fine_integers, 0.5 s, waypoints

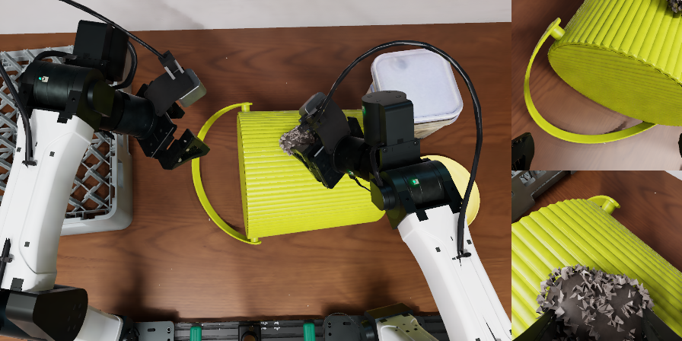R 323 -105 262, 49 57 -66, 73 -68 -6, 44. L 337 86 289, 11 -60 -79, -84 -48 25, 91. Camera 66 -15 885, 32 -1 -95, -3 -100 0
32253,-10531,26166,-23634,-9865,-10375,4356,33714,8629,28946,22745,-11911,5450,9060

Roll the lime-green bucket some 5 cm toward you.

31924,-17390,24718,-24354,-9048,-10222,3686,33713,8621,28952,22739,-11911,5455,9060
